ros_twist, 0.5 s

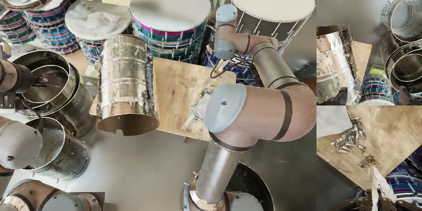R 704 -361 199, 15 -30 -94, 89 46 0, 11. L 373 360 433, 49 -1 -87, 1 100 -1, 87. Camera 4 -4 954, 48 -1 -88, -1 -100 1

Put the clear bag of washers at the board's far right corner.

right_twist: {linear: {x: 0.010, y: -0.070, z: -0.069}, angular: {x: 0.00, y: 0.01, z: 0.45}}
right_gripper: {position: 0.000}
left_twist: {linear: {x: 0.000, y: 0.000, z: 0.000}, angular: {x: 0.00, y: 0.00, z: 0.00}}
left_gripper: {position: 0.088}
